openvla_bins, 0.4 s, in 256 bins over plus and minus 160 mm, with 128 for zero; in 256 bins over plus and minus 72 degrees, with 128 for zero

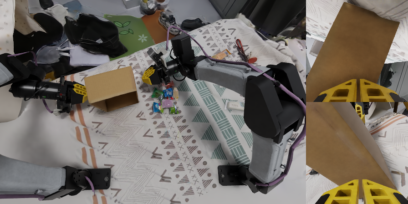R -32 -92 498, -92 38 0, -28 -66 70, 4. L -243 -28 466, 85 7 52, -29 -76 58, 4. Camera 551, 1 -29 -96

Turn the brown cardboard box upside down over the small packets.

128 128 128 128 128 128 10 128 128 128 127 128 128 10
